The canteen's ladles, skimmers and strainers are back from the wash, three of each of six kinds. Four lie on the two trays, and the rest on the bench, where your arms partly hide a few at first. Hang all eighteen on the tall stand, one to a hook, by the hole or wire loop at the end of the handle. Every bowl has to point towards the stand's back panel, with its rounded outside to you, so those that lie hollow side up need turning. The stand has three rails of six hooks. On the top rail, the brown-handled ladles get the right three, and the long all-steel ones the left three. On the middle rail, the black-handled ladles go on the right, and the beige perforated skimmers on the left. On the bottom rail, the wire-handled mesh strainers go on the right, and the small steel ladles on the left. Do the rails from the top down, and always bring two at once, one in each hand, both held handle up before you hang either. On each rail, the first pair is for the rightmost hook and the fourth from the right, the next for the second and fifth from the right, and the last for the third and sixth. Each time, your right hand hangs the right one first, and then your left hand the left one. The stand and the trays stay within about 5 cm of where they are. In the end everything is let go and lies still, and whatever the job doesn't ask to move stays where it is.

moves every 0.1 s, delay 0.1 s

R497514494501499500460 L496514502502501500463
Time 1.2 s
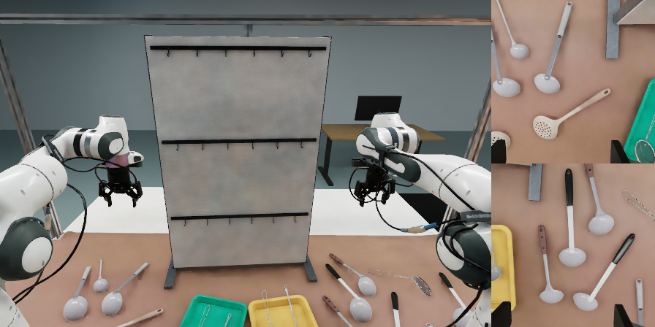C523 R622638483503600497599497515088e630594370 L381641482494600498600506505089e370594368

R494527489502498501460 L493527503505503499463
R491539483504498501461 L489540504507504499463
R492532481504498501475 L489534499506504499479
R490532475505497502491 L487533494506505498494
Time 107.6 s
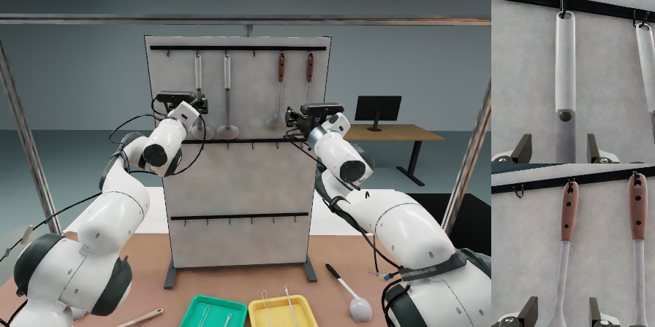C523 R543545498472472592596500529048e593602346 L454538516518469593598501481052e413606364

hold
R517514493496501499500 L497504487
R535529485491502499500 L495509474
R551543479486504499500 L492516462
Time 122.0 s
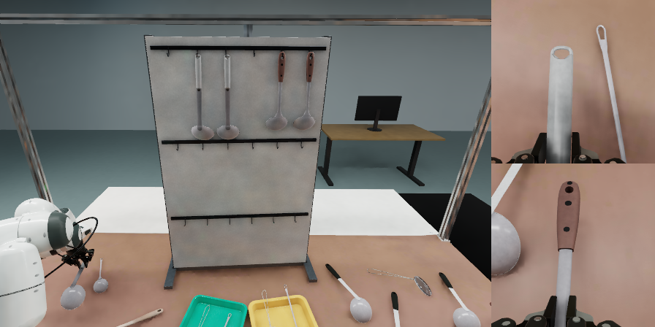C523 R753737426508586550598502482013e688639304 L302742513496598518595498532025e348617410

R499502498 L497500497
R500502498 L496501498
R501501498 L496499499
R501501498 L496499500
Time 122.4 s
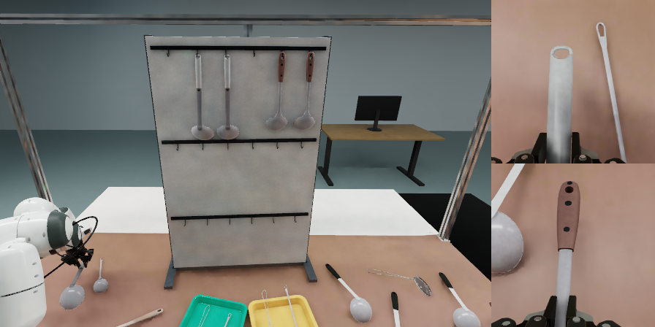C523 R753737426507587550599501483013e687638304 L302742512495598518595499532025e349616409

R501501498 L497499501
R502501498 L498499501
R501501499 L499499502
L499499502
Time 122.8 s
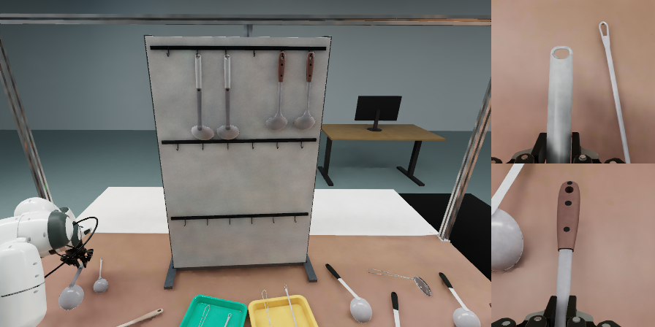C523 R753738425507587549599501484013e687637304 L302742512494598517595500532025e349616409

L499499502
L499499502
hold
hold
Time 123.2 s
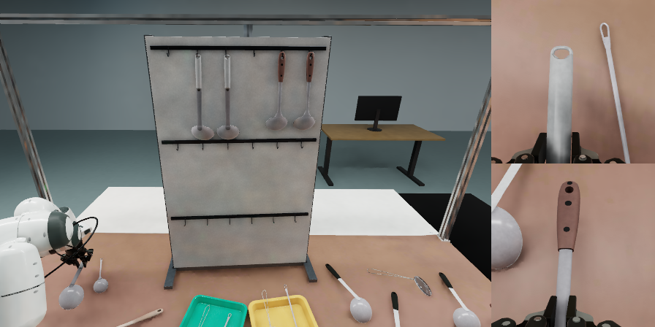C523 R753738425507587549599501484013e687637304 L302741512494598517595500532025e349616409

hold
hold
hold
hold
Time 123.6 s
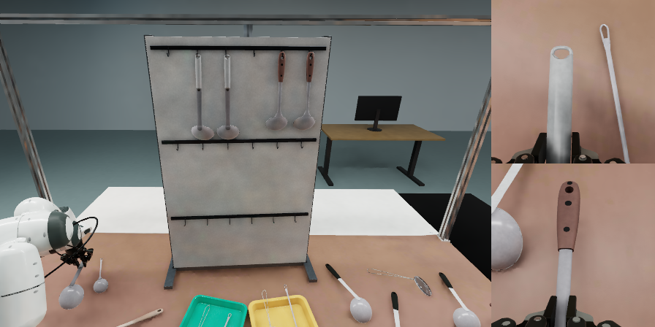C523 R753738425508587549599501483013e687637304 L302741512494598517595500532025e349616409

hold
R501484501500500499490 L500491500
R502469501 L501481500
R505455501500501497490 L503474500
R507449497499502495490 L505470498501500500490
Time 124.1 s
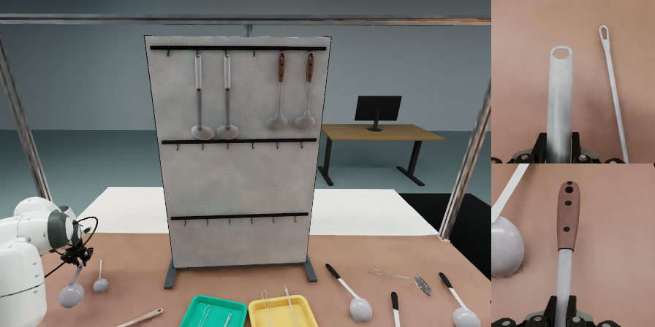C523 R754732428509585551599500483013e685635304 L301739513494598517595500532025e349615409

R507452493498502494490 L506471497
R510447493498504492490 L511466495503501500490
R514439494498505490490 L516461493505501501490
R519431496499507489490 L523457490507501501490
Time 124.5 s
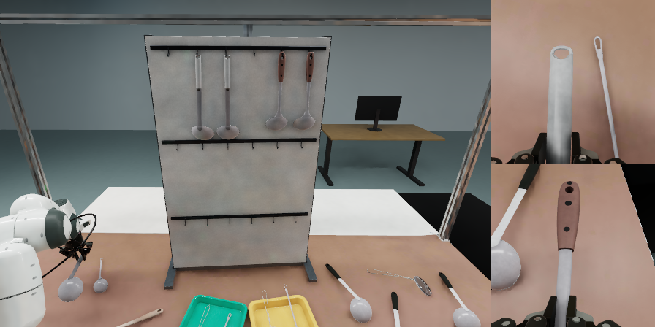C523 R757715428517584552598491482013e680629303 L302730515494598520595500532025e351612405

R521427496499508488490 L528454487508501501490
R522426496499508487490 L531453486509501502490
R523425496500509487490 L531454487510501502490
R522422498501509486490 L531455487511502502490
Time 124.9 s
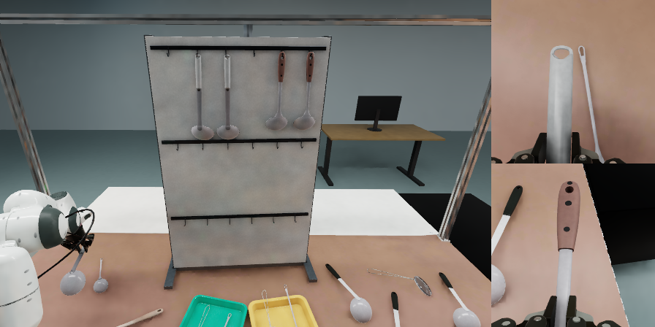C523 R762694430530580552595479477013e672622304 L309716513493596526595499531025e355605396

R522419500502509486490 L531456488511502502490
R519417502503508485490 L531456488511502503490
R517415504503508485490 L531456489511501503490
R512415505504508485490e473479509 L531455489511501503490
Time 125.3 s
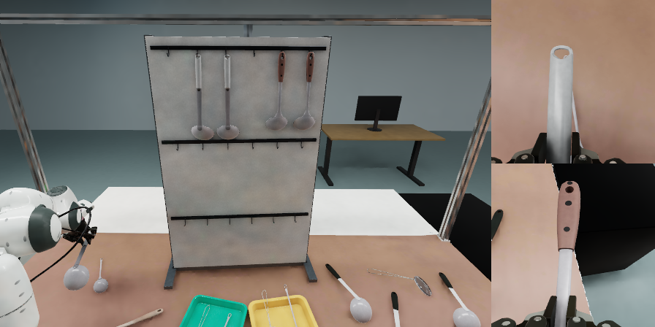C523 R764673433542574553591468472013e665616306 L317703512492594534596498529025e359599386

R510414506505508484490e472479509 L531455490512502502490
R505414507506508484490 L531455490512502502490
R502414508506508485490 L530455490512502502490
R498414509507507485490 L530455490512501502490
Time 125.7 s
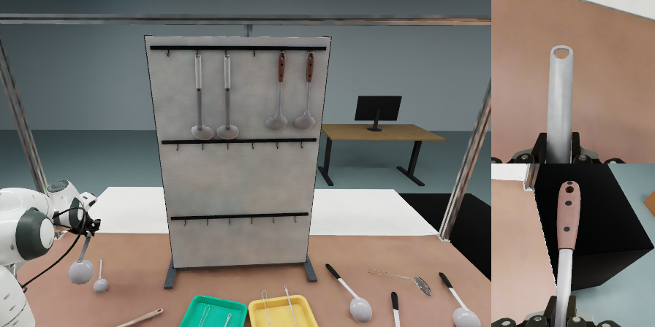C523 R761651439553565555585458467013e659610308 L325690510491590543596496528025e363595375

R496412509507507485490 L530455490512501503490
R492412509508507485490 L530455490512502503490
R490412509509506485490 L530455490511502503490
R486413509509506486490 L530455490511502503490
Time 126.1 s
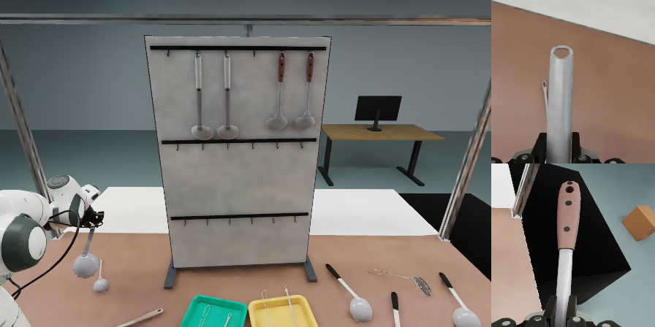C523 R754631446560555558579451463013e653607310 L333677509490585551596496526025e366593365

R483414509510505486490 L530454491512502503490
R479415509511505486490 L530454491512502502490
R477416509511505487490e479492505 L530454491512502502490
R473417510511504487490 L529455491512501503490
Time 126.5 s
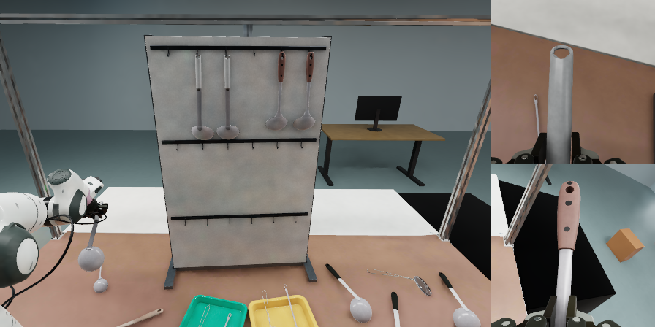C523 R743612454565544562575447460013e648605312 L340664507489580559597495524025e368593355

R471417510512504487490 L529455492512501503490
R468419511512503488490 L529455492512501503490
R466420511513503488490 L528455492512502503490
R464421510513502489490 L527455491512502503490
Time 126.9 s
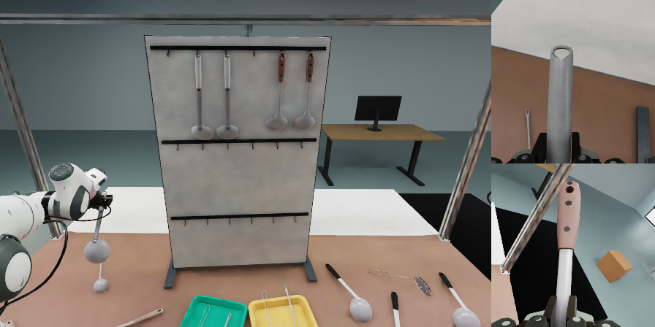C523 R729596462567534567571444457013e643603314 L349651506488574566597494523025e371593347

R462421509514502489490 L527455491512502503490
R460423508514502490490 L528455491512502503490
R458424508514502490490 L528454492512502503490
R467433503512502492490 L524462493510501503490
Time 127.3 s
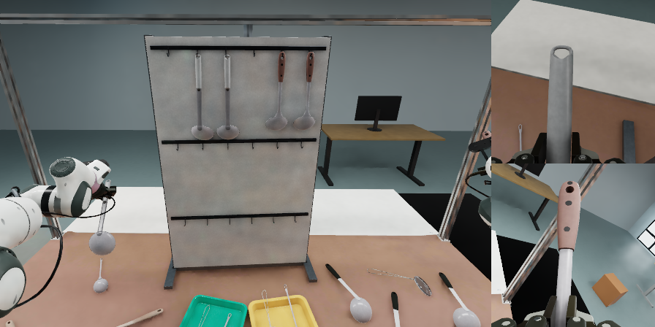C523 R712583470566523572569443455013e640601316 L356638505488568573598494521025e373594341

R479441498511503493490 L518471494509501502490
R491449492509504494490 L512479496507501502490
R499453488509505495490 L508485497506501502490
R502456486508505495490 L506488498505500502490
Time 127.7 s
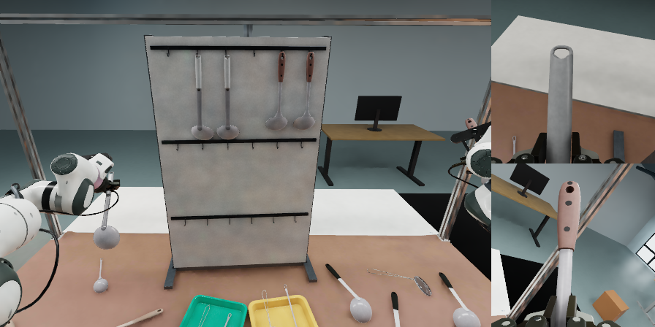C523 R702577475564518575569443455013e639600317 L360631503488564576598494520025e374595337

R504457485508505495490 L506489499505500502490
R504458485508505495490 L506489499505500502490
R504458485508505496490 L505489499505500502490
R504458485508505496490 L504489499505500502490
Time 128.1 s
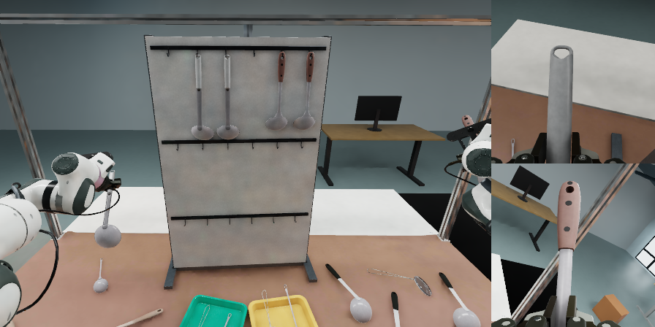C523 R700575476563516576569443455013e638600317 L362630503488563577598494520025e375595336

R504458486508505496490 L504489498505500502490
R507459485507506496490 L503490498504500502490
R509461484507506496490 L502491498504500502490
R512462483507506496490 L501493499504500501490
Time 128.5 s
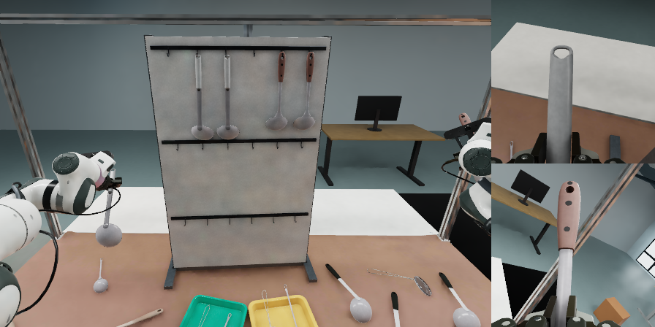C523 R698574477563516576569444455013e638600318 L363628503488562578598494519025e375595336

R513463482507506496490 L500494499503500501490
R513463482507506496490 L500494499503500501490
R512463482506506496490 L500494499503500501490
R510468484505505497490 L500495499503500501490
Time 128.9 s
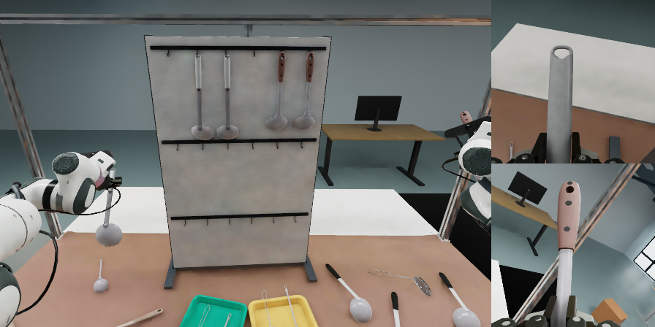C523 R699570475565512575567444452013e638600318 L363627503488561578598494519025e375596335

R506478487503504498490 L500497499
R503490492502502499490 L501500498
R500499495 L501502498
R499504497 L500502499
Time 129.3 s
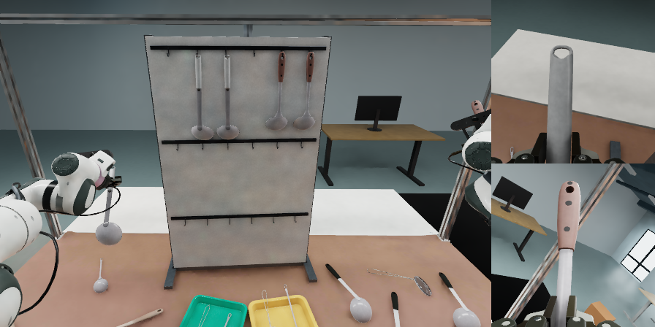C523 R701563473567508573564444447013e637600318 L363627503488559580598494519025e376596335

R499505498
R499505498
R498505498
R498504498
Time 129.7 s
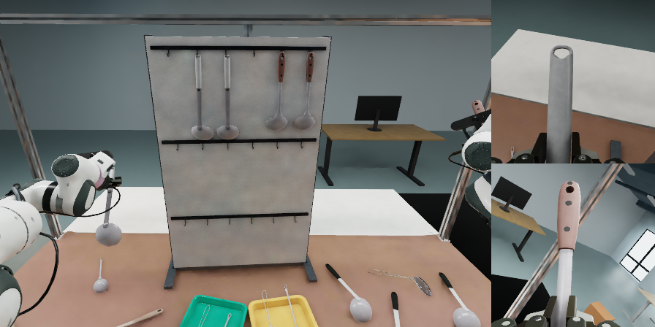C523 R701564473568509573564444447013e637600318 L363627503488559580598494519025e376596334

R499503498
R499502497
R499501498
hold
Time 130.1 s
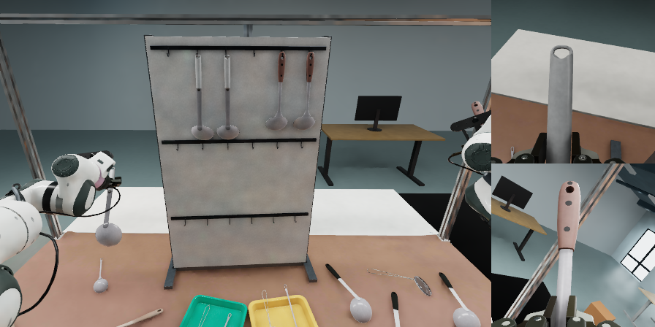C523 R701565472567509573564444448013e637600317 L363627503488559580598494519025e376596334

hold
hold
hold
R487493506501499499490 L505491500502501500490
R474486510503498498490 L510483499503501501490
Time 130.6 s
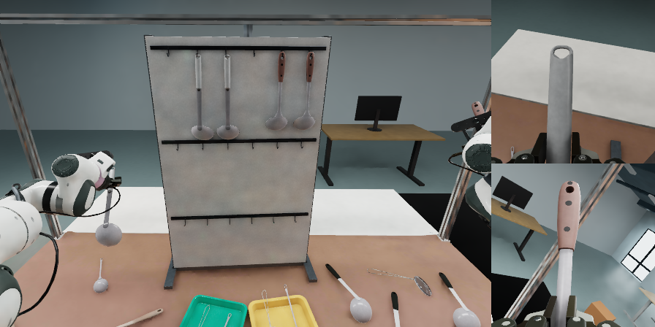C523 R700565472567509574564444448013e637600317 L363627503488559580598494519025e376596334

R463480514505497497490 L515475498505501501490
R469481512504497498490 L515478498504501501490
R470480512504497498490 L516476497504500501490
R470478512505498499490 L516476497504500501490
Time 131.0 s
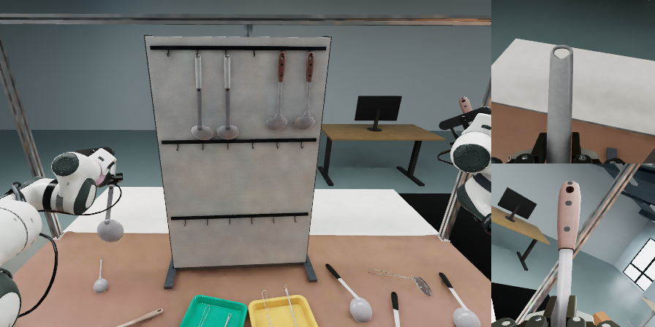C523 R689561475564505577565444449013e636600317 L366620502488555583598494518025e377596333

R464475515506497499490 L517474497505500501490
R471479514505498499490 L513479498504500501490
R470480515505498499490 L512478498504500501490
R468480517505497499490 L512477498504499501490
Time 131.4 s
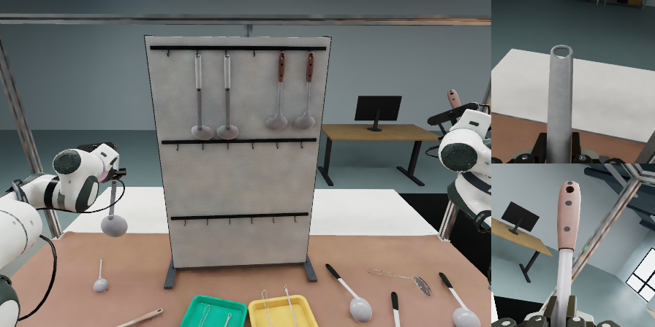C523 R679556477561500579566446448013e634600317 L371614501489551585598494516025e378597331

R463479520505496499490 L514473499505499501490
R471482519504497499490 L512478499504499502490
R469482521504497499490 L512478499504499502490
R467482523504497500490 L512477499504499502490
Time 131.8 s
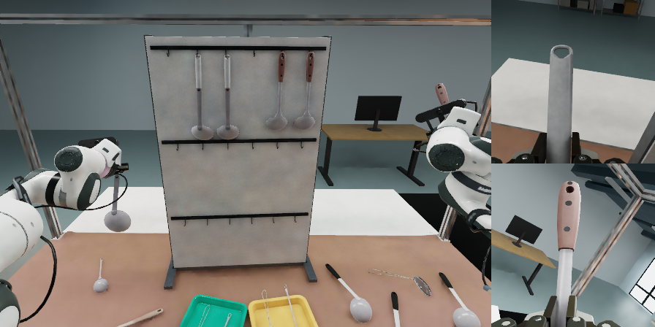C523 R669552478558495581568447448013e633600318 L375607501490547587599494515025e379598329

R461481524505496500490 L513473498505499502490
R468484523504497500490 L510478499504499502490
R467484523504497500490 L510477499504499502490
R465484523504496500490 L510476499505499503490
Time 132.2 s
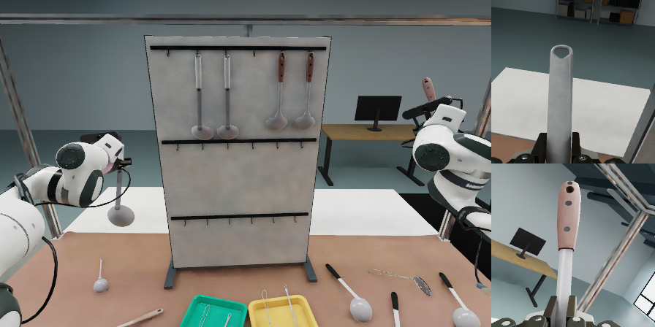C523 R658549481555491583569449449013e632599320 L379601500490544589599493514025e381598328

R460482523505495500490 L512473499505499503490
R468485521504496500490 L509479499504499503490
R467485521504496501490 L510478499504498503490
R464486522504496501490 L510476499505498503490
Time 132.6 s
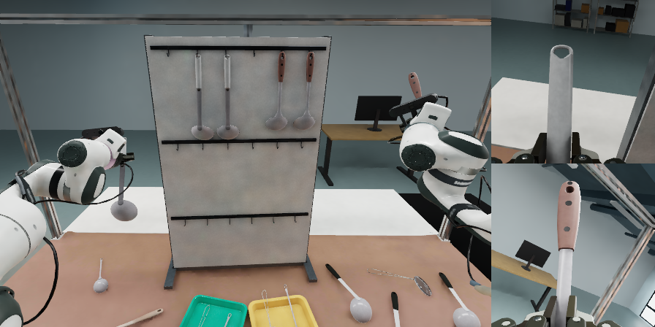C523 R647546483551487585571450450013e631598321 L383594499491539591599493513025e382599327

R458484523505495501490 L512473499505498503490
R466487521504496501490 L509478499504498503490
R465487522504495502490 L509477499505498503490
R463487521504495502490 L509476499505498502490
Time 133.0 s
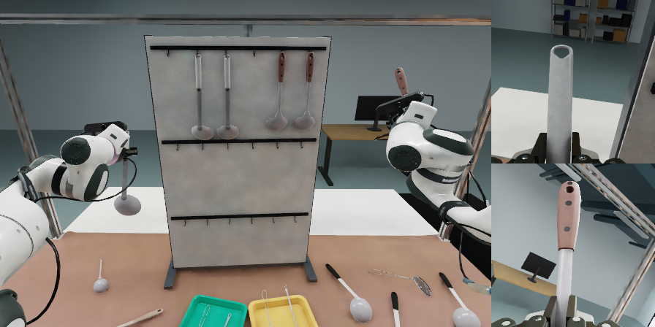C523 R635543486547484587573453452013e630597324 L387588498491535593599494512025e383599327

R458486522504494502490 L511473499505499503490
R466488520503495502490 L508478500504498502490
R464489521503495502490 L509477500505498503490
R462489521504495502490 L509476500505498503490
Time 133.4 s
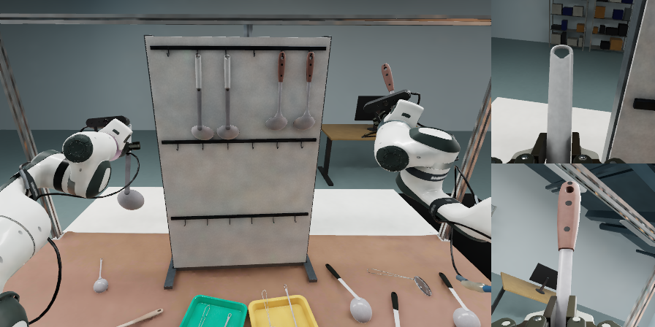C523 R624541487542481589576455454013e629596326 L391581498491531595599494511025e385600327

R456488521504494502490 L511473499505498503490
R465490520503495502490 L508478500504498502490
R464491520503494503490 L508477500505498502490
R462491519503494503490 L508476500505498502490
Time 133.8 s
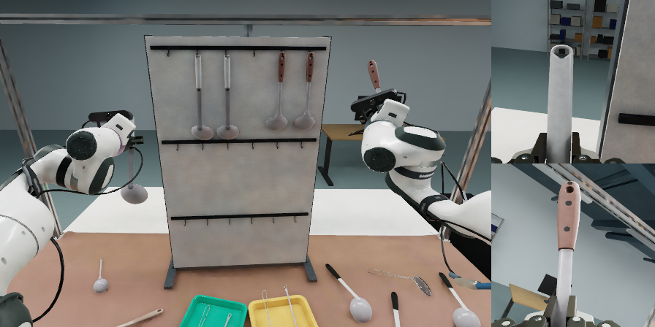C523 R612539489537478590579457457013e628596329 L395575497492526596599494510025e386600327

R456491519504493503490 L510473500506498503490
R464492518503494503490 L508478500504498503490
R463492519503494503490 L509477500505498503490
R461492519503494504490 L509475500505498502490
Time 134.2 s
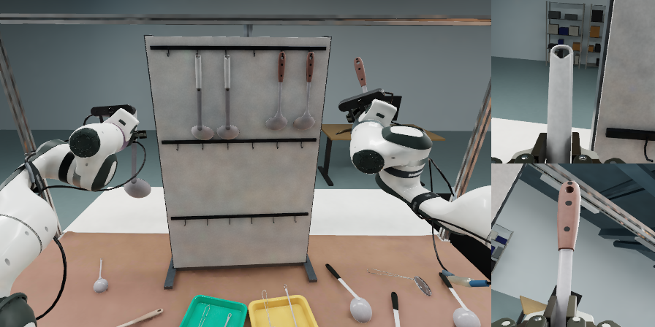C523 R601538490532475591582460460013e627595331 L399568496492522597599495509025e387600327

R455492519503493504490 L510472500506498502490
R464494518502494504490 L507477500505498502490
R462494518502494504490 L508477500505498502490
R461493518503493504490 L508476501505498502490
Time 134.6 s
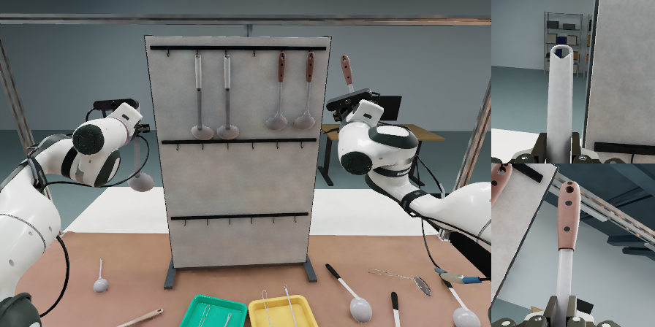C523 R589536490527473592586463464013e626594334 L403562495492517598600495508025e389600328

R455493517503492505490 L510472501506498502490
R464494517502493504490 L507477502505498502490
R462495517502493505490 L508476502505498502490
R460494517502493505490 L508475502505498502490
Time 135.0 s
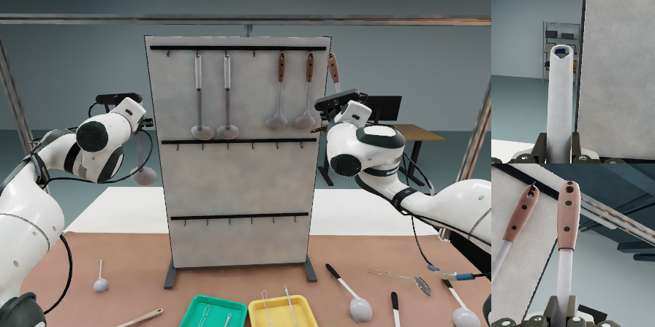C523 R577535491521470593589466469013e625594338 L407555494493513599600496508025e391600329

R454494517502492506490 L510472502506499502490
R463495517501493505490 L507477503505499502490
R462495517501493506490 L508476504505499502490
R460495516502492506490 L508475505505499501490
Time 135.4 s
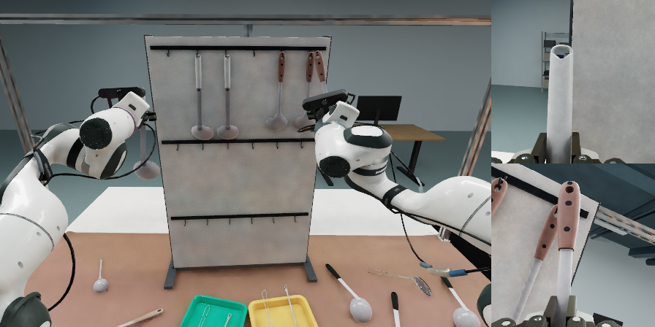C523 R565535491515469594592470475013e624593342 L410549493493508599600497507025e392601330

R454495515502491507490 L511471506506499501490
R463496516501493506490 L508476507505499501490
R462496516501492507490 L508475508505499501490
R460496515501491507490 L508473510505499501490
